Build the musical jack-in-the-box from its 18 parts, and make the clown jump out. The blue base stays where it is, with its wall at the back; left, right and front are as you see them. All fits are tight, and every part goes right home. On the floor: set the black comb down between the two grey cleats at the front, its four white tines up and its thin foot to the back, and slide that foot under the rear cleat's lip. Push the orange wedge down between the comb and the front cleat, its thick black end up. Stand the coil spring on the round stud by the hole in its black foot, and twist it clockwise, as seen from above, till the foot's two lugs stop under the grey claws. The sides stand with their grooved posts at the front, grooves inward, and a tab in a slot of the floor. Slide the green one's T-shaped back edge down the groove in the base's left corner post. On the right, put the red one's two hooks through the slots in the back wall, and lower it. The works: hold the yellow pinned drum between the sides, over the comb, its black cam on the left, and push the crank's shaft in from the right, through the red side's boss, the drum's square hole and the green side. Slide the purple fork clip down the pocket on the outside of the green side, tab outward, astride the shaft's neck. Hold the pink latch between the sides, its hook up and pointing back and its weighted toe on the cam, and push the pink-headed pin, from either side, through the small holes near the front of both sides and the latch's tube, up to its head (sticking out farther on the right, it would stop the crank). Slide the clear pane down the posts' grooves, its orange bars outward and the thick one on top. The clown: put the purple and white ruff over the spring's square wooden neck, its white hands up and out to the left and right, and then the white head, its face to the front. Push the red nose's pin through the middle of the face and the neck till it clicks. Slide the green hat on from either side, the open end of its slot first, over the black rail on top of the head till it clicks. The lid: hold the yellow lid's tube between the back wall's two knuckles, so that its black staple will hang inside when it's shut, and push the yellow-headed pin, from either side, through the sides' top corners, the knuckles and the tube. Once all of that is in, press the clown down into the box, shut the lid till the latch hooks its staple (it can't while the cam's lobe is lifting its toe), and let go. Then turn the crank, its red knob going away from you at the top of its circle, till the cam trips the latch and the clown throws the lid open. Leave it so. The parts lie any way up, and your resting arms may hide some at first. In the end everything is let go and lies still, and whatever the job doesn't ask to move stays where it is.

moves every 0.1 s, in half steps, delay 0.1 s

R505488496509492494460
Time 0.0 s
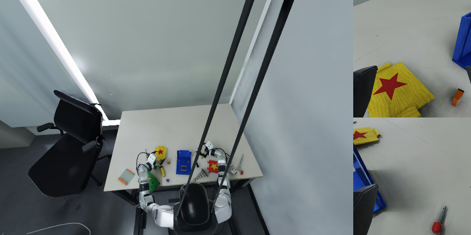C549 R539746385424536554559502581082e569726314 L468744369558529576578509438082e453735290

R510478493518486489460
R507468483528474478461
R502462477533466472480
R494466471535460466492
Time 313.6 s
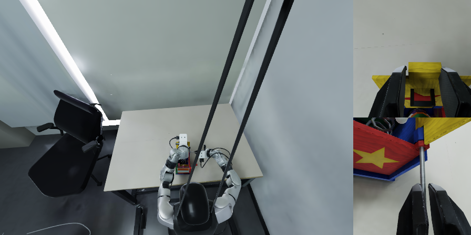C549 R530743374426555539499442581004e579716313 L508713381500559581600500500028e482707318

R491502499
R496502499
hold
hold
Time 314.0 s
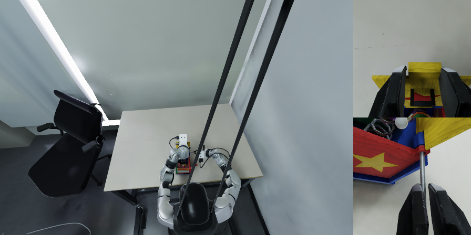C549 R528743374426555539499442581004e579716313 L508714381500559581600500500028e482707318

hold
R496500499
R493500500
R493500500
R490500500
R490500500
R490500500
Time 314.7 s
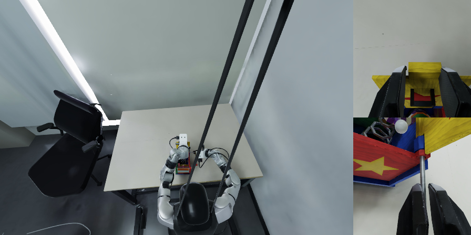C549 R527743374426555539499442582004e578716313 L508713381500559581600500500028e482707318

R493500500
R496500499
hold
hold
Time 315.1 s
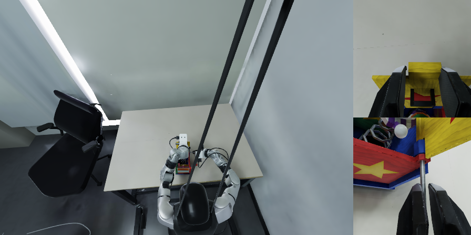C549 R526743374426556539499442582004e578716314 L508713381500559581600500500028e482707318

hold
R493500500497500500508
R488500499
R487500501
R484500498
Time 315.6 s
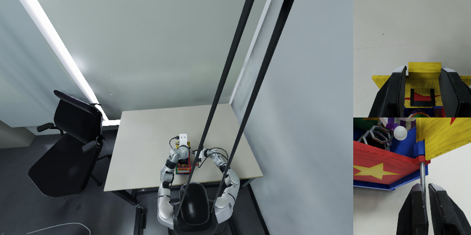C549 R525743374427556539499443582004e578716314 L508713381500559581600500500028e482707318

R487500498500498500518
R491500499502498501518
R497498500500498500510
hold
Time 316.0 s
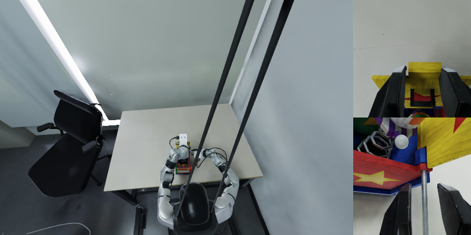C549 R523743373426556538499443582021e577716314 L508713381500559581600500500028e482707318

hold
hold
R506500499502500501500
R513500499
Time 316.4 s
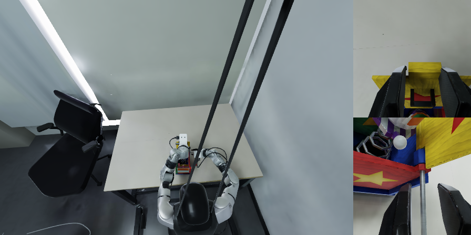C549 R523743374426556538499443582021e577716314 L508713381500559581600500500028e482707318

R530500500
R545502503
R548502502
R542500501
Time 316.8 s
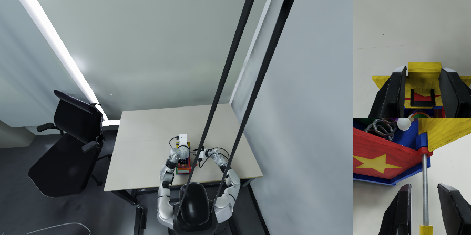C549 R528744374427556538498442582021e578716313 L508713381500559581600500500028e482707318

R534498500
R529498501
R523498502
R522498501
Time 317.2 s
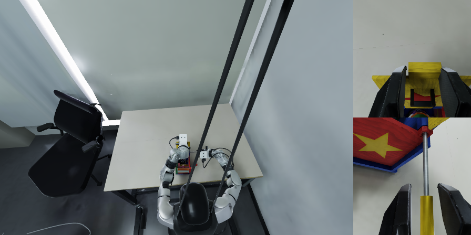C549 R534745374427556538498442581021e580716312 L508713381500559581600500500028e482707318

R522498501
R522498501
R516498502
R514498501
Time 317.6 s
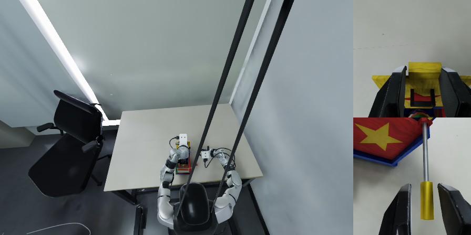C549 R537745374426556538498442581021e580716312 L508713381500559581600500500028e482707318

R512498501
R507498500499502502495
R507498500499502502495
R504498501499502504495
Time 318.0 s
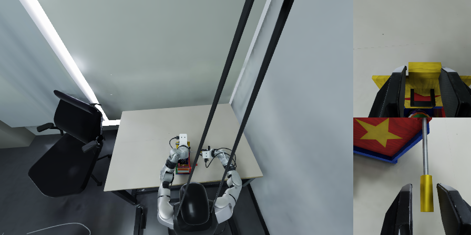C549 R538745374427556538498442581018e580716312 L508713381500559581600500500028e482707318

R503498500499502504495
R503498500498502503495
R501500498499500502495
R500500500500500500495
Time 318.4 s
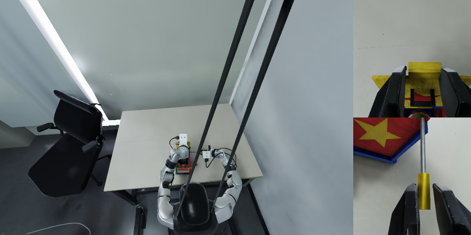C549 R538744374426555539499442582012e580716312 L508713381500559581600500500028e482707318

R500500500500500500495
R500500500500500500495
R500500500500500500495
R500500500500500500508
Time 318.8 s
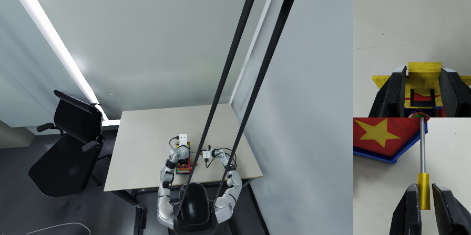C549 R538744374426555539499442582011e580716312 L508713381500559581600500500028e482707318

hold
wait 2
R497500500
R493498500500500497500
R490498500
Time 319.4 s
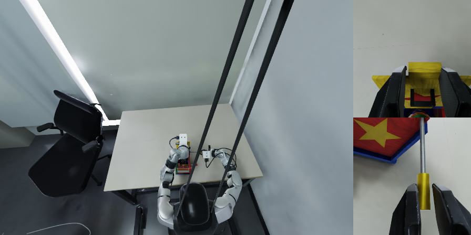C549 R538744374426555539499442582011e580716312 L508713381500559581600500500028e482707318

R488496499501500496500
R480498500
R476498500
R473498500
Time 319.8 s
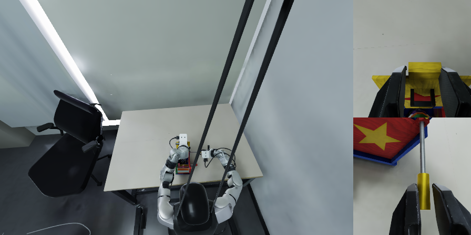C549 R537744374427556539499443582011e581715312 L508713381500559581600500500028e482707318

R473500500
R472500502
R473500500
R478500499
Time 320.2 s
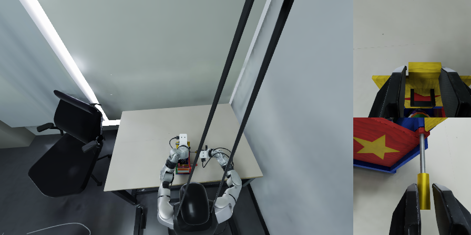C549 R533744374427556539499443582011e580715312 L508713381500559581600500500028e482707318

R483500500
R483500500
R483500500
R484500501
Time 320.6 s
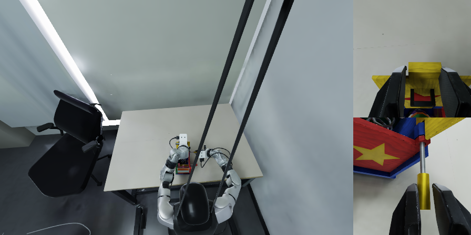C549 R530744374427557539500443582011e579716313 L508713381500559581600500500028e482707318

R484500501
R483500500
R488500499
R493498500
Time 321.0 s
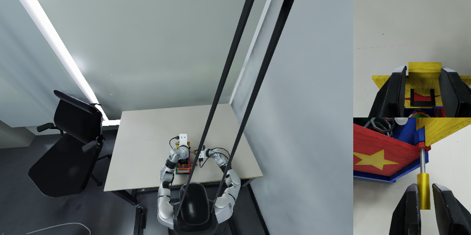C549 R529744374427556539499443582011e579716313 L508713381500559581600500500028e482707318

R494498501
R496500499
R496500499
R496500499
R496500499
hold
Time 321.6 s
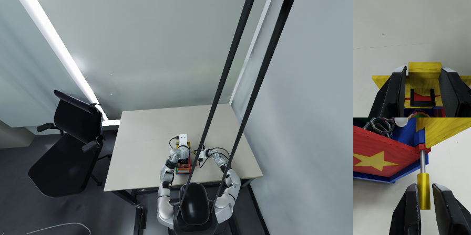C549 R528744374427557539499443582011e578716313 L508713381500559581600500500028e482707318

hold
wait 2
R494500501
R490500500
R488498499
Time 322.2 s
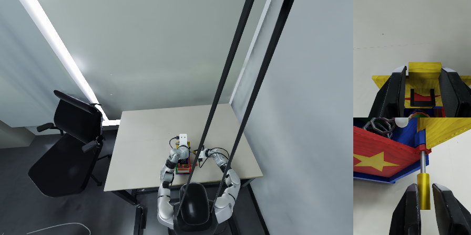C549 R527744374428557539498442582011e578716313 L508713381500559581600500500028e482707318

R490500500
R490500500
R488498499
R493498500
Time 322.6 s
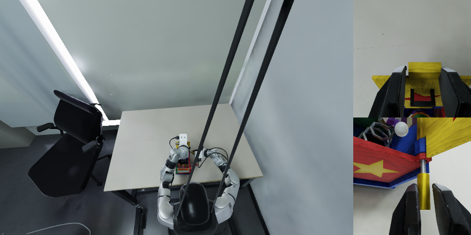C549 R525744374427557539498442582011e577716314 L508713381500559581600500500028e482707318

R493498500
R490498500
R487498501
R488498499
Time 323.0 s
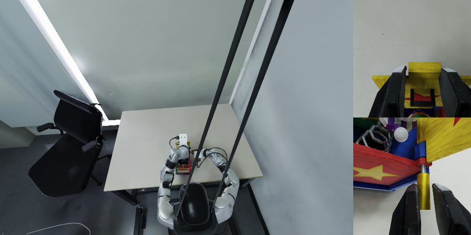C549 R524744374428557539498442582011e577716314 L508713381500559581600500500028e482707318

R490498500
R490498500
R487498501
R493498500
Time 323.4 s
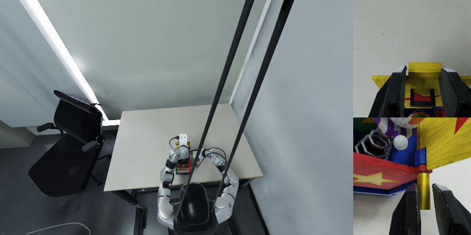C549 R522744374428557539498442582011e576716315 L508713381500559581600500500028e482707318

R496498499
R496498499
hold
R496498499
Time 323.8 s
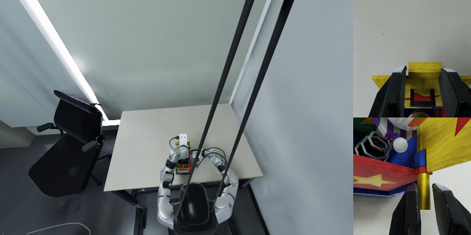C549 R522744374428557539498442582011e576716315 L508713381500559581600500500028e482707318

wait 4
R498498499500500500514
R500498500500500500509
R513496499
R524494500
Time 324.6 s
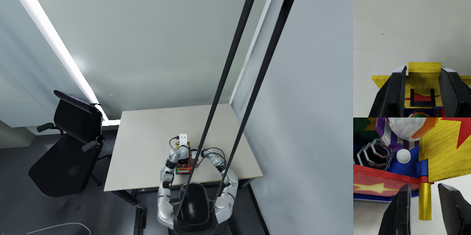C549 R520743373427557538497442581021e576716315 L508713381500559581600500500028e482707318

R527488493
R530484490
R523472485479510515500
R512464479459516529500
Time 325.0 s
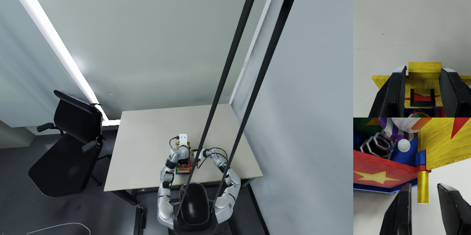C549 R524741372427557538498443582021e579714314 L508713381500559581600500500028e482707318

R509462477446520540480
R509464477442520542480
R508468479442520542493
R506470482442520542500
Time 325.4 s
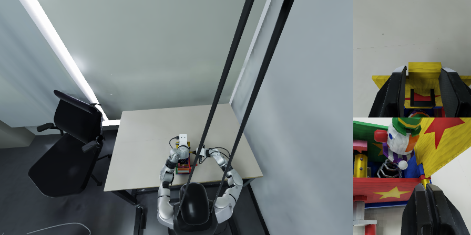C549 R524735368419551530516470594000e581713312 L508713381500559581600500500028e482707318

R505472484442520542500
R505474484442520542500
R503478485441522541500
R499480487441522541500
